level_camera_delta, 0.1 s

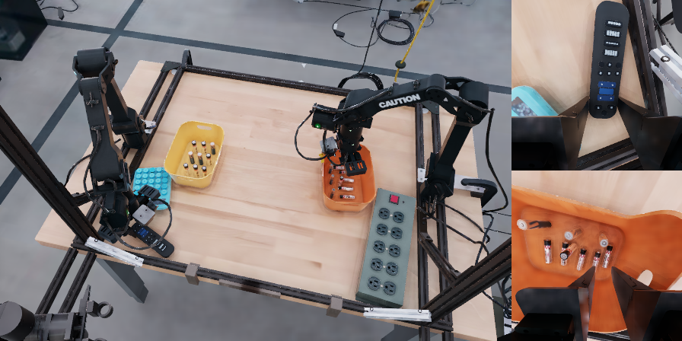R 266 945 667, 8 100 1, -14 0 99, 24. L -326 974 463, 9 98 -17, -52 -9 -85, 40. Camera 993, 0 83 56, 100 0 0

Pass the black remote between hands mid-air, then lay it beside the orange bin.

R495484500499501506502 L505477503500500500460
